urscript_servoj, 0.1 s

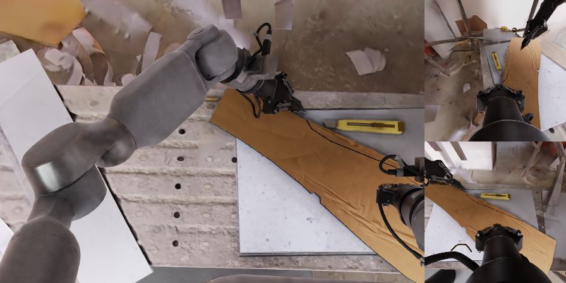R joints -61 17 -15 114 90 -26 36, 340 -324 53, 37 3 -93, 7 -100 0, 0. L joints 13 -86 37 -41 -6 0 56, 503 -162 30, -10 -69 -72, -98 19 -5, 0. Camera 112 17 1124, 27 1 -96, 5 -100 0
servoj([-1.0723, 0.2948, -0.2623, 1.9924, 1.5760, -0.4562, 0.6338]) # right
rq_move(255) # right
servoj([0.2252, -1.4988, 0.6447, -0.7235, -0.1131, -0.0001, 0.9740]) # left
rq_move(255) # left

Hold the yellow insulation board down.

servoj([0.2274, -1.5063, 0.6483, -0.7043, -0.1104, -0.0124, 0.9702]) # left
